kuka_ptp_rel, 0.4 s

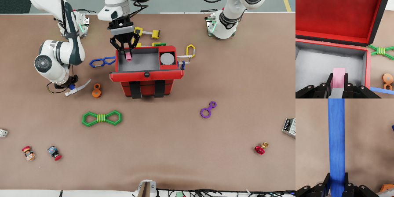R joints 77 24 -64 -137 24 135 144, 441 -452 79, -17 -12 -98, -51 86 -2, 29. L joints -73 25 7 -81 29 110 -87, 399 -78 340, 48 11 -87, 20 -98 -1, 23. Camera 863 31 1039, -33 -2 -94, -1 100 -2

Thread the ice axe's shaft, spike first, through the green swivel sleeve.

R: PTP_REL {A1 14.89, A2 -12.79, A3 -3.43, A4 -5.49, A5 -19.04, A6 -5.46, A7 -1.78}
R: GRIP(0.0)
L: PTP_REL {A1 -0.85, A2 -4.02, A3 -1.20, A4 -2.15, A5 2.69, A6 -1.08, A7 10.99}
L: GRIP(0.0)
